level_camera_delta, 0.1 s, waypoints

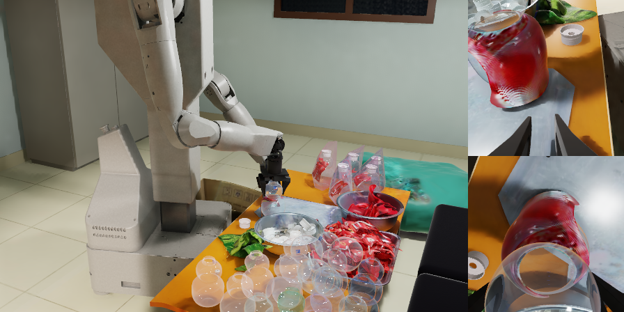R 159 821 1824, -1 100 1, 99 1 13, 73. L 139 890 1937, -17 37 -91, -96 13 23, 21. Base. Camera 935, 0 34 94, 100 0 0

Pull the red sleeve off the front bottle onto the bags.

R503498496500474499490 L500499499500500500499 B500500500
